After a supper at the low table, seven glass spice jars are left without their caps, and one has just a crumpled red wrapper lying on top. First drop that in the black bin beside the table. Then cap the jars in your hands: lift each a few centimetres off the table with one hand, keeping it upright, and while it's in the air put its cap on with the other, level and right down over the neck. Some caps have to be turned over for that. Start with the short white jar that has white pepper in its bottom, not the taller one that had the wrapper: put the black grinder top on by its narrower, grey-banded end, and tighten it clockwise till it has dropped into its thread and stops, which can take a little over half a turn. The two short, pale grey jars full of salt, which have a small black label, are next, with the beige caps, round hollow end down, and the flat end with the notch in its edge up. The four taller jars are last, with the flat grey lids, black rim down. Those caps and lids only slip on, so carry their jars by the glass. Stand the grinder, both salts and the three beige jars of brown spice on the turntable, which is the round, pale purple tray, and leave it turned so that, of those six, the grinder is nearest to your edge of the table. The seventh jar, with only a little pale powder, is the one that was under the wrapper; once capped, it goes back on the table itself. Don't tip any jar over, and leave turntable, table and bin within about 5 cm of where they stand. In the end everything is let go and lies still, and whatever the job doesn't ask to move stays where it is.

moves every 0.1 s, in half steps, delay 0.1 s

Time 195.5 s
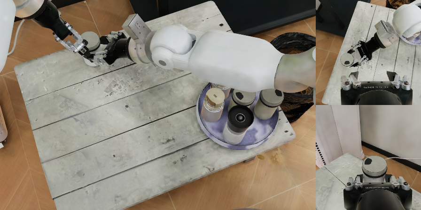C563 R454721410425553539545499589054e586653340 L460678380527595517560497420073e447587279

R504520502
R504520502 L504500502
R502516501
R502516501
R502516501
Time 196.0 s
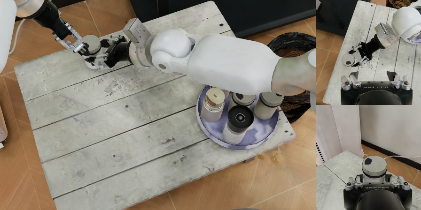C563 R454725410425553539545499589054e584655339 L460678380527595517560497420073e448586279

R504514500
R504508502
R502504501
R502504501
R502502501
R502502501
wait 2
R502502501500500500514
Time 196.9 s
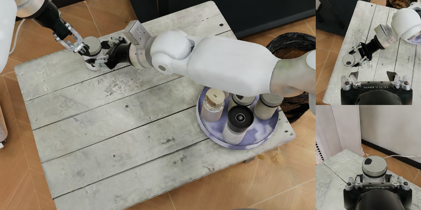C563 R454726410425554539545499589054e584655339 L460678380527595517560497420073e448586279

R502500501500500500511
R512492496500500500509
R523484490
R540472482
R547462474
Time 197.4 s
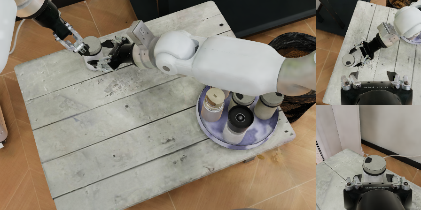C563 R457724408425554539545498589063e589654340 L460678380527595517560497420073e448586279

R551448471
R551438469
R551424471
R551418471
R528446483
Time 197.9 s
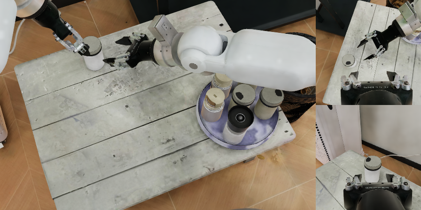C563 R472709401425554539545499589063e608649343 L460678380527595517560497420073e448586279

R507478492
R500500496
hold
hold
hold
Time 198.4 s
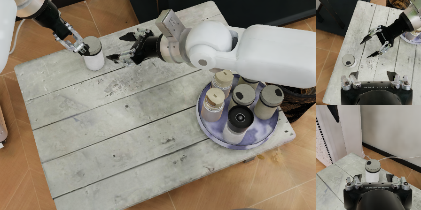C563 R472706400425553539545498589063e612647343 L460678380527595517560497420073e448586279

hold
hold
hold
hold
hold
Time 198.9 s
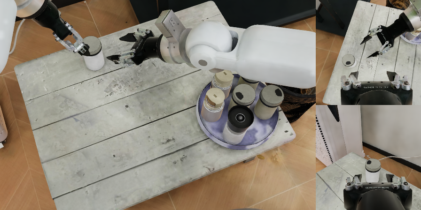C563 R473706400425553539545498589063e612648343 L460678380527595517560497420073e448586279

hold
hold
hold
hold
hold
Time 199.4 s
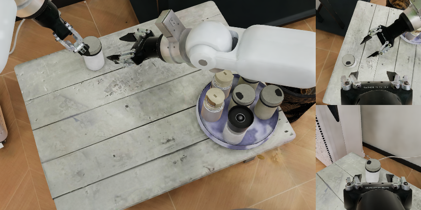C563 R473706400425553539545498589063e612648343 L460678380527595517560497420073e448586279

done
